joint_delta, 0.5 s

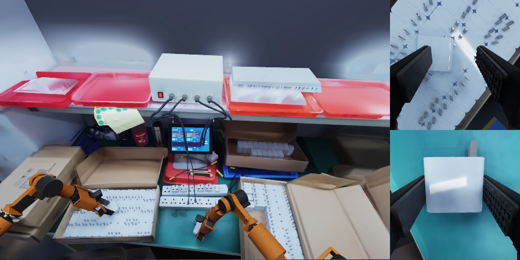R joints 121 -97 -122 -53 21 71 -38, 379 -24 19, 10 23 -97, 91 -41 0, 55. L joints -91 -59 113 -104 -42 75 25, 428 390 138, 15 -33 -93, -77 -63 10, 51. Torso joints 120. Base. Camera 53 0 961, 73 0 -68, 0 -100 0

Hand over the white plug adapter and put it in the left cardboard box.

R499501502462499533506490 L466404507478436580314503 B500500500
